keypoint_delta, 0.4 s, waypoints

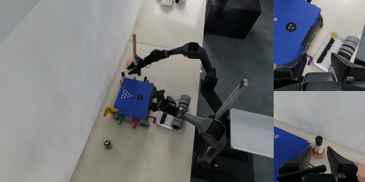R -55 1087 876, -82 54 -16, -18 2 98, 39. L 146 1041 563, 1 87 49, 97 -12 19, 62. Camera 1234, 0 84 54, 100 0 0

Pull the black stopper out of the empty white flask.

R493499499503500490496496498 L534519509529519440518509498
